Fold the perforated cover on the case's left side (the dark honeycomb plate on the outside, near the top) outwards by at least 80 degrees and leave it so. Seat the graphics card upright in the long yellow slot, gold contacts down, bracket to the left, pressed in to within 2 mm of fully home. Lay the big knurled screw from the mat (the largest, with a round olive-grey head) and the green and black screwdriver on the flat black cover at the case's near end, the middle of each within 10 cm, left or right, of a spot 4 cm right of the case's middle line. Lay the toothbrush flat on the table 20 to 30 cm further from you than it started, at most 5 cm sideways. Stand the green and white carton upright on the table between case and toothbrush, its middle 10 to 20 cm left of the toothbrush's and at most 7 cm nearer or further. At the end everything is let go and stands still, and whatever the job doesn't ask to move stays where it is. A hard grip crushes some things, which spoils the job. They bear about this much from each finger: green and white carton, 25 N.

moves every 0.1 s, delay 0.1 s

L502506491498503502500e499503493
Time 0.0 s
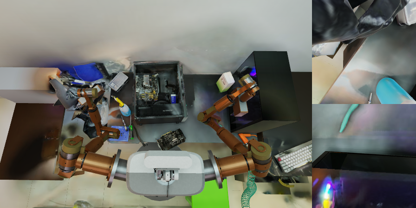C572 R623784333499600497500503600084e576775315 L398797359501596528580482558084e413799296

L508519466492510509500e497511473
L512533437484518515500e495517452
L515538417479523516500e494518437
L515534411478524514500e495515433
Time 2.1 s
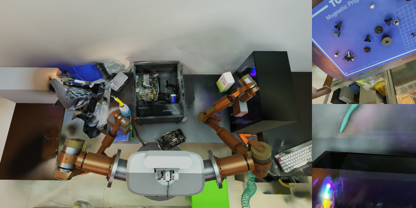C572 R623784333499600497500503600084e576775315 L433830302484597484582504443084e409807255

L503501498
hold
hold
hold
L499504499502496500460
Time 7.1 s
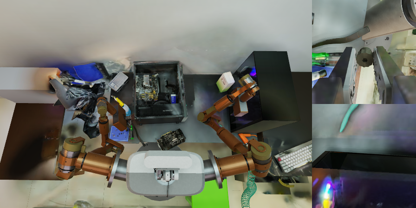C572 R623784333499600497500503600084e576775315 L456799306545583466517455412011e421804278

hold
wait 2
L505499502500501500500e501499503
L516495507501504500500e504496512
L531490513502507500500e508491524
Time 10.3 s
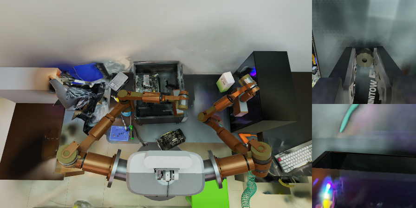C572 R623784333499600497500503600084e576775315 L529798337490599502512503401011e454739336

L499503501
L500502500500500500509
L500501500500500500509e499494503
Le499493503
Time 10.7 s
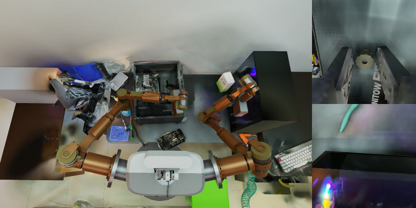C572 R623784333499600497500503600084e576775315 L529799338490599502513504401018e454737337

hold
hold
hold
L500497500
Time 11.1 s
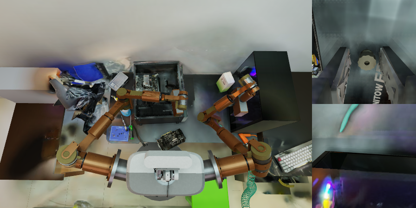C572 R623784333499600497500503600084e576775315 L529799338490599502513504401020e453736338

L500494500
L500492500
L500492500e499482506
L500490500500500500521e499477508
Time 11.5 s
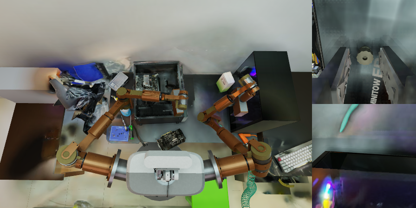C572 R623784333499600497500503600084e576775315 L529797338490599502513503401020e453734338

L499487501500500500520
L500492501
hold
Le500493502
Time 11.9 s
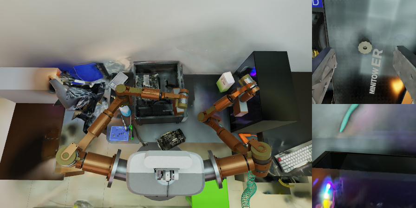C572 R623784333499600497500503600084e576775315 L530793338491600502513503401040e453728340

Le500493502
hold
hold
hold
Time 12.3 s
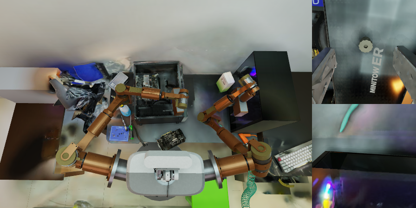C572 R623784333499600497500503600084e576775315 L529793338490599502513503401040e453727341

hold
L499499495499503500500e500501500
L496498484497510500500e498508499
L491497471495520500500e495517498
L486494461494528500500e493524497
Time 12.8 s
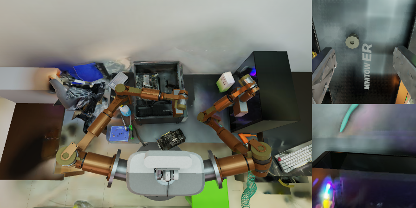C572 R623784333499600497500503600084e576775315 L528792333491600501501501400040e452730340

L482490457494534498500e491530495
L479486458494537495500e488535493
L476483462495537494500e487537491
L474480468497536492500e488536489
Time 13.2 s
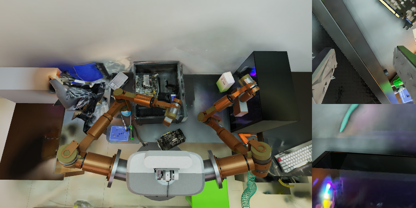C572 R623784333499600497500503600084e576775315 L521788318493600497457494410040e448741339

L474479476499533491500e488534488
L475482483500528491500e489531488
L478486488501523492500e490526488
L483490493502517494500e493519491
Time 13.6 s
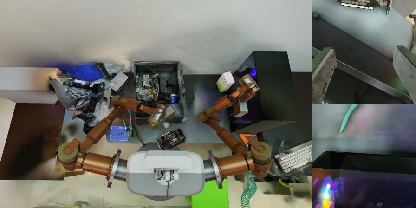C572 R623784333499600497500503600084e576775315 L508778307505600496416502446040e443756334

L490494496501509496500e496511494
L496498499500503498500e498505498
hold
hold
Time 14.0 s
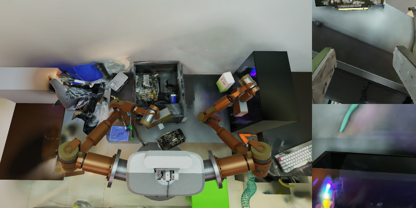C572 R623784333499600497500503600084e576775315 L505776306510599496410507457040e441761331

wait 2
L497504501e497503499
L491516505501502501500e488513495
L481532510503504502500e477526489
L471545510503505503500e465537481
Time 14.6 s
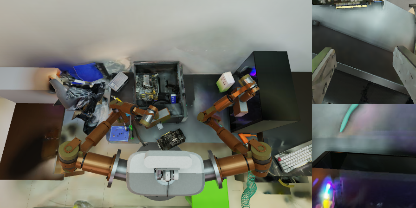C572 R623784333499600497500503600084e576775315 L503778306510599497409508459040e439763330

L461555507503506505500e457545473
L452560501503508507500e450547465
L445563492502509508500e446546456
L441560484501510509500e444542450
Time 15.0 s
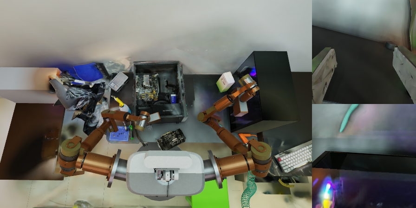C572 R623784333499600497500503600084e576775315 L485804310502600503404503471040e419783317

L441553478500511509500e446534449
L445545472499511508500e451527449
L453534473499510507500e459519455
L463524475498508506500e470512464
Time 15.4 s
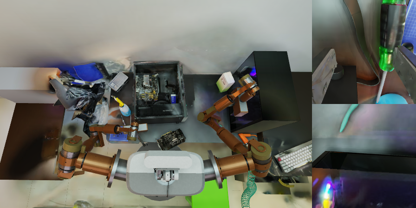C572 R623784333499600497500503600084e576775315 L463823302492600505401492487040e399796299

L479513485499505504500e483506479
L492505493e494502491
L498501498
hold
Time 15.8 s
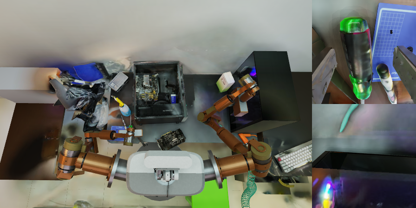C572 R623784333499600497500503600084e576775315 L453830295486599504401486495040e390799289

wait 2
L501505503501499499500
L501509506502498498500
L500510507502498498500
L500510506502498498500e492502489
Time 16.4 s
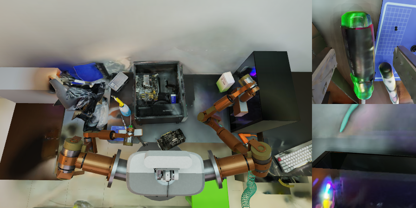C572 R623784333499600497500503600084e576775315 L453832297487599506401488493040e388799288

L500511505501498498500e493504486
L500511504501498498500
L500506502
L499506501
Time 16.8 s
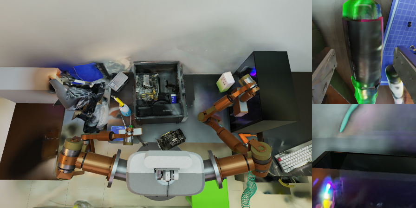C572 R623784333499600497500503600084e576775315 L453836299490599508401491490040e385800285

L500508501
L499507501e500504488
L499506501e500504486
L500506500
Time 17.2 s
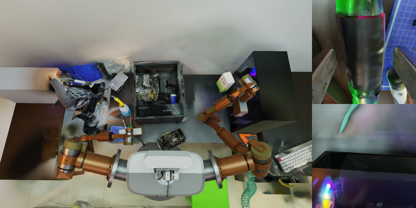C572 R623784333499600497500503600084e576775315 L453839300490599508401491491040e383800283

L500506500
L499505500
L499502500500500500483
L500501500500500500483e501502494
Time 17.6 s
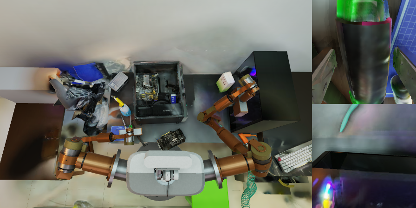C572 R623784333499600497500503600084e576775315 L453841300490599508401491490036e383800281

L500500500500500500493e502502494
L500500500500500500493
L500500500500500500493
L500495499
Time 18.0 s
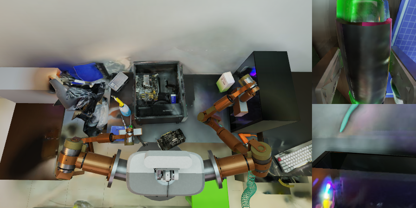C572 R623784333499600497500503600084e576775315 L453841300490599508401491490031e384801280

L501490499
L502489499
L502489500
L501493500e507503494
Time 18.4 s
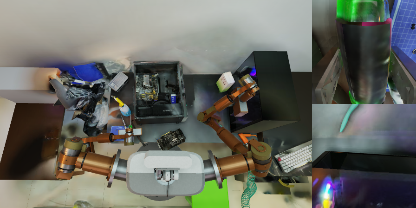C572 R623784333499600497500503600084e576775315 L453838299490599508401491491031e385801280

L501498500e504503493
hold
hold
hold
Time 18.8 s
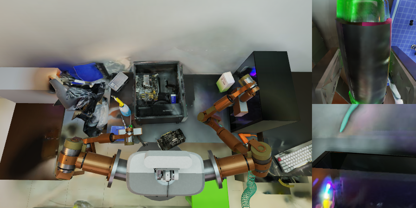C572 R623784333499600497500503600084e576775315 L453837300490599508401491490031e386802279

Le500500501
L502498500498499499490e501499505
L504496500497497499490e503498510
L505493501496495499490e505496516
L507491501495494499490e505495521
L508489500495494499490e507493525
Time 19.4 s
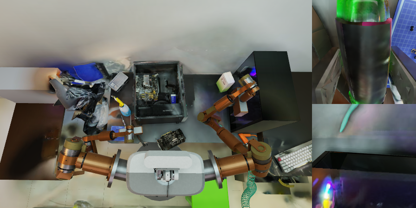C572 R623784333499600497500503600084e576775315 L454835299491600503401492487031e387801282

L508485499494493499490e507491528
L508482500493492500490e509489531
L508479499492493501490e510487533
L507475498492493501490e510485534
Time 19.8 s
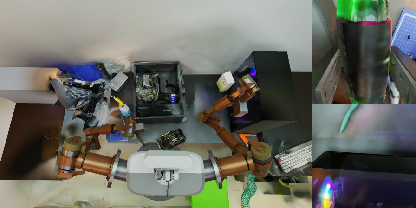C572 R623784333499600497500503600084e576775315 L458828298492599490404490475031e391796296

L505472497492492502490e510483535
L503469496492492503490e511481535
L501466496492493504490e512479535
L499465496492494505490e512477534
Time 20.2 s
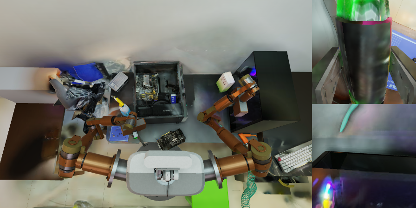C572 R623784333499600497500503600084e576775315 L460817297491597478408483465031e396790309

L496463495493495506490e512476533
L494462495495496507490e513474531
L493463496496496507490e512475528
L491464496496497507490e511475526
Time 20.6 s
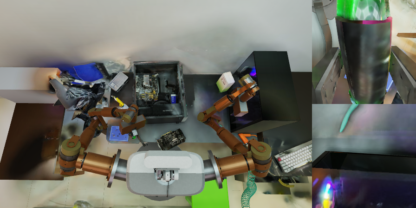C572 R623784333499600497500503600084e576775315 L458802294484593467413471460031e401780322

L490466496497497508490e510475523
L490468496498498508490e509477520
L489471497498499506490e508479517
L491476498499499505490e505482514
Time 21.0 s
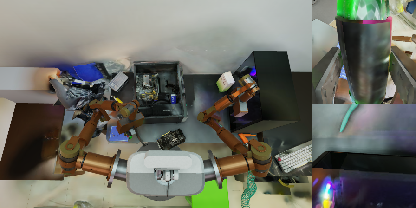C572 R623784333499600497500503600084e576775315 L454785292474588461420458457030e406769333

L492481499500499505490e505485511
L494486500500499504490e504489508
L497491500e502494504
L499497500e501498501
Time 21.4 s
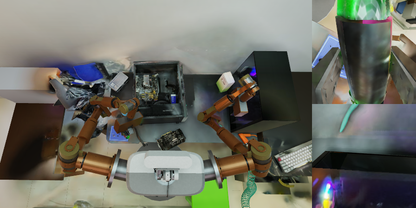C572 R623784333499600497500503600084e576775315 L451778291469586460423453457030e408764337

hold
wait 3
L508500501500497501490e504496502
L529503507502490503490e513486508
L554507516506481504490e524474514
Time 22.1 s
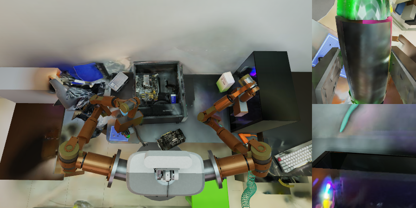C572 R623784333499600497500503600084e576775315 L454777292469586459426451453031e410761339

L574513527511474505490e534463517
L585520541516470505490e540455517
L588524556520468503490e542451514
L581523568523470500490e540452510
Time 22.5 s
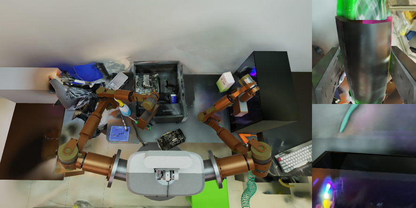C572 R623784333499600497500503600084e576775315 L486785306479591465456460420031e423746345

L568516572523474499490e535455506
L550509564520480498490e528464502
L528503542513489498490e516479500
L510500516505496499490e506492500
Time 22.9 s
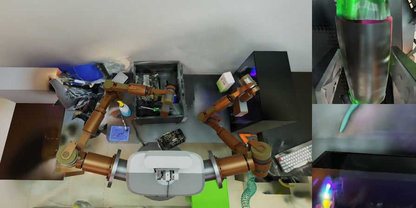C572 R623784333499600497500503600084e576775315 L513791333490599489487488402031e436730347

L502500503
hold
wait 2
L500504500
L500508500
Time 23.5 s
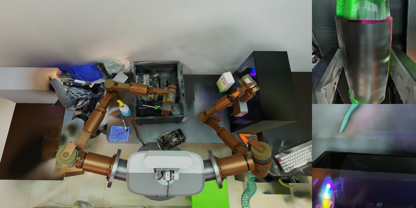C572 R623784333499600497500503600084e576775315 L514791335490599492489491401031e438728347

L500509500
L500509499
L500510499
L500509500e499496501
